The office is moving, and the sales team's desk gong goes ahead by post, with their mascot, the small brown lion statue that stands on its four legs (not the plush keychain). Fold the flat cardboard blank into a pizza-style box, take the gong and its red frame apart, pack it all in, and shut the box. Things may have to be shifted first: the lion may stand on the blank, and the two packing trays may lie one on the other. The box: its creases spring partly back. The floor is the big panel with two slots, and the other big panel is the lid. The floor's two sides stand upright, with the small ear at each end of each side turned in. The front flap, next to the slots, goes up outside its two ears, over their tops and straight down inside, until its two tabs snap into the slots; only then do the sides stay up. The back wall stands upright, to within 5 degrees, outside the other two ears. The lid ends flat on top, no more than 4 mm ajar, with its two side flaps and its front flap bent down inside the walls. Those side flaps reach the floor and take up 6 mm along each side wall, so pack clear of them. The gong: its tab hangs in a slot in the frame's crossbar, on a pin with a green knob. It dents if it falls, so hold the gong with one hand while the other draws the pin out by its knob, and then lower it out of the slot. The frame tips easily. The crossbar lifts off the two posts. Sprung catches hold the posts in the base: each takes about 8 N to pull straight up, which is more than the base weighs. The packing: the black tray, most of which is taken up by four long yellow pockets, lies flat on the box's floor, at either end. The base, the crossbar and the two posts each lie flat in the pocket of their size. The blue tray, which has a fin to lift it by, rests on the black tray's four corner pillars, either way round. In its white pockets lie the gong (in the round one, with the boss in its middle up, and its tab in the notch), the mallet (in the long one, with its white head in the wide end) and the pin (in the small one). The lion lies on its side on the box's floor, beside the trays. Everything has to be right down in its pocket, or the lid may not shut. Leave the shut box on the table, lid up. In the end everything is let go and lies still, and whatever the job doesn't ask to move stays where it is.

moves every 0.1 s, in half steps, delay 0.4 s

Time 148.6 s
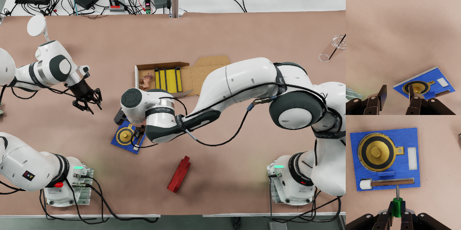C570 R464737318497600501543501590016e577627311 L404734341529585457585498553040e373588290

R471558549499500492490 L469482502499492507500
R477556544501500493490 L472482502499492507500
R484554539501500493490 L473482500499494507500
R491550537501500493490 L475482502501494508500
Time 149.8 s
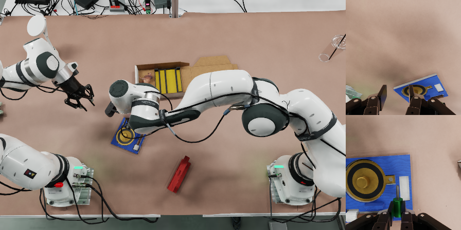C570 R452745330498600500541501591016e567647310 L397731345533585460578498562040e370588287

R513538522501500493490 L484484497499498507500
R508536521 L489486498
R504526517 L493488499
R498512511 L498494499
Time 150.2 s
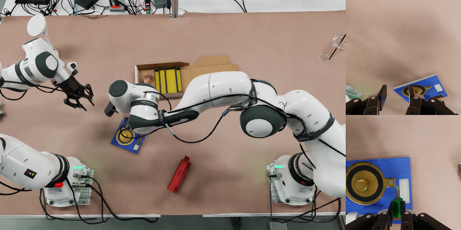C570 R451746330498600500541501591016e566649310 L396731345533586460578499563040e369588287

R495498506
R496488502 L501506496
R498486499 L502508494
R501490496 L501508496
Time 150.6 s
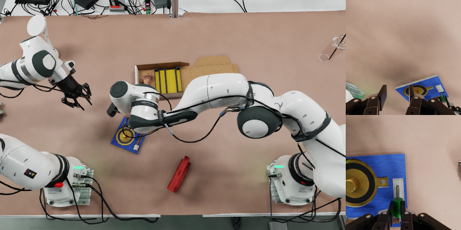C570 R453752333501600500541500591016e565652310 L394729345532586461577501563040e368587285

R505496497 L501506498
R507498498 L500506503
R507498498 L499504504
R507498498 L499504504
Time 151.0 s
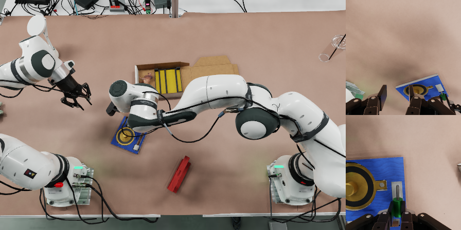C570 R452751333500600500542500591016e565654310 L395729344532586460577501563040e368587284

R507498498 L499504504
R507498498 L499504504
R507498498 L499504502
R507498498 L499504502
R506498500
R504498501
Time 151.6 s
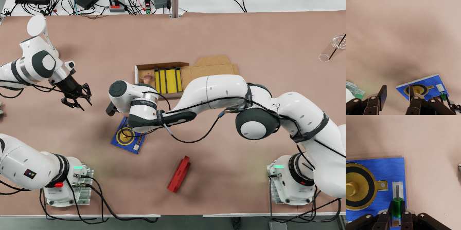C570 R451751333500600500541500591016e565654310 L395729344531586460578501563040e368587284

R503498503
hold
hold
hold
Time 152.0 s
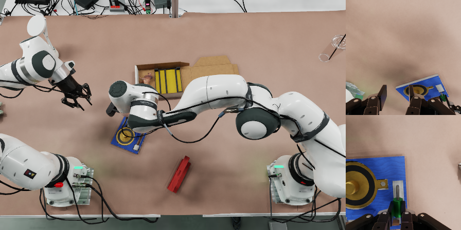C570 R452751333501600500541500591016e565654310 L395729344531586461577501563040e368587284

R497502497
R497502497
R497500497
R495508496499498502490
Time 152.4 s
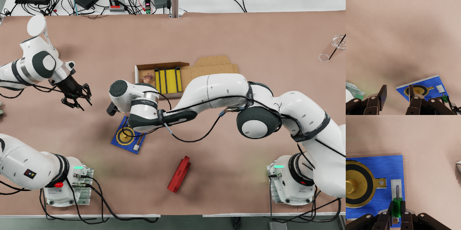C570 R453751333501600500541499591016e565653310 L394729344531586460577501563040e368587285

R495514496499494502490
R497520495499492502490
R495526496499490502490
R494522498499492502490
R493518502499494502490
R490516505
R490514505
R490514505
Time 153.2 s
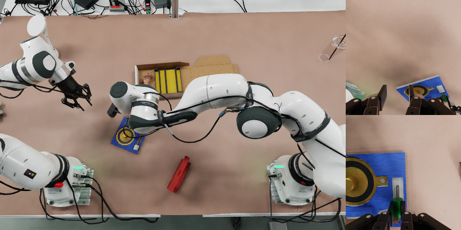C570 R454752332502600500539499592016e565653310 L394729344531586460577501563040e368587285

R490514505
R490514505
R489512506
R489508506
